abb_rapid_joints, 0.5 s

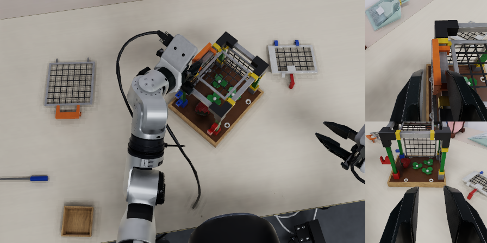R joints 44 -88 -33 -7 80 -7 46, 267 -236 176, 68 67 -29, 70 -71 0, 25. L joints -78 5 5 28 21 57 -54, 446 5 173, 60 -62 -50, -72 -69 -1, 23. Camera 81 62 938, 29 -2 -96, -8 -100 0
T_ROB_R: MoveAbsJ [43.5,-88.2,-33.3,-6.7,79.9,-7.1,46.1], vmax, fine, tool0;
T_ROB_R: g_MoveTo 25.1;
T_ROB_L: MoveAbsJ [-77.6,4.7,4.7,27.8,21.3,57.2,-54.2], vmax, fine, tool0;
T_ROB_L: g_MoveTo 23.0;

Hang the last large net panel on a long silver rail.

T_ROB_R: g_MoveTo 25.3;
T_ROB_L: MoveAbsJ [-73.5,12.8,2.7,13.4,21.2,67.5,-63.4], vmax, fine, tool0;
T_ROB_L: g_MoveTo 24.0;
